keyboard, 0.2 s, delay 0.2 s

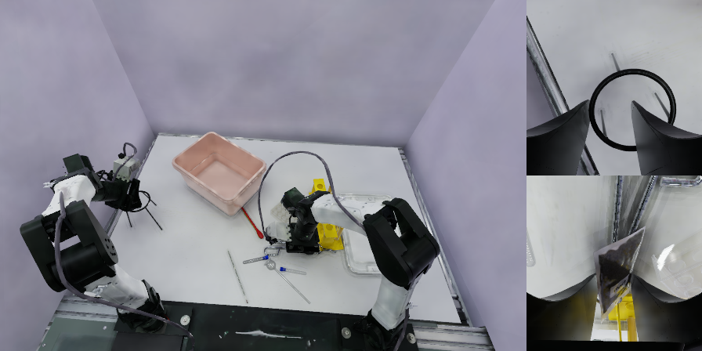R 152 821 365, -8 100 -2, -5 2 100, 39. L -423 721 477, 26 78 58, 92 -1 -40, 48. Camera 835, 0 78 63, 100 0 0

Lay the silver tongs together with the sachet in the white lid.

R> s1 x9
